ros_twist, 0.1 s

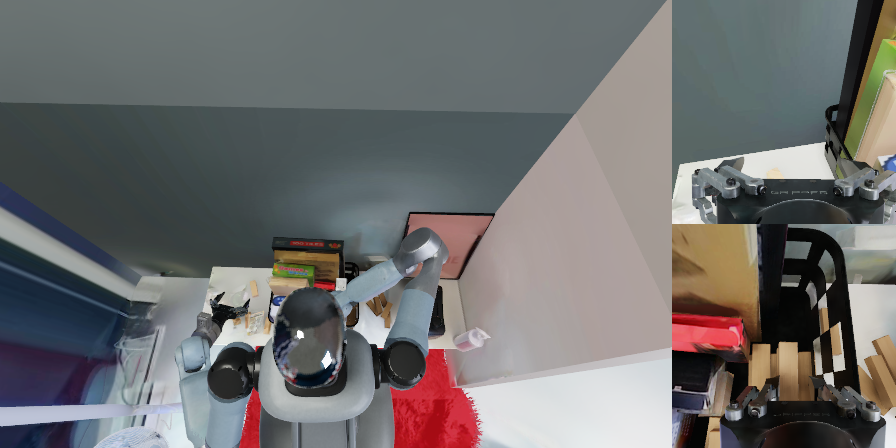R 315 -94 83, 33 -13 -94, -9 -99 10, 32. L 300 334 225, 79 -21 -57, -26 -97 -1, 104. Camera -89 -50 1445, 50 0 -87, -2 -100 -1

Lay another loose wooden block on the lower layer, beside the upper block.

right_twist: {linear: {x: 0.026, y: -0.088, z: 0.194}, angular: {x: 0.03, y: -0.02, z: 0.03}}
right_gripper: {position: 0.031}
left_twist: {linear: {x: 0.000, y: 0.000, z: 0.000}, angular: {x: 0.00, y: 0.00, z: 0.00}}
left_gripper: {position: 0.104}
